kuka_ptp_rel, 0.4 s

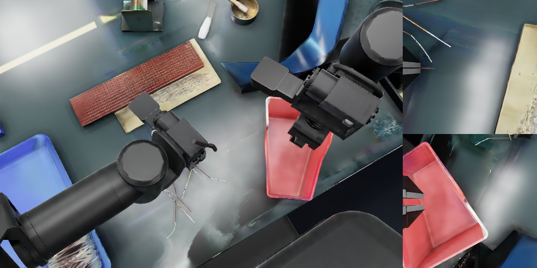R joints -44 -74 61 -132 -146 58 -77, 228 -234 149, 0 0 -100, 43 -90 0, 9. L joints -59 22 -98 -98 145 -8 77, 324 -24 13, 0 0 -100, 25 -97 0, 1. Camera 161 24 836, 23 -13 -96, -49 -87 0

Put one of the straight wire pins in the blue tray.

R: GRIP(7.7)
L: PTP_REL {A1 -2.13, A2 0.21, A3 -1.71, A4 -1.27, A5 1.84, A6 -1.07, A7 -0.85}
L: GRIP(0.0)
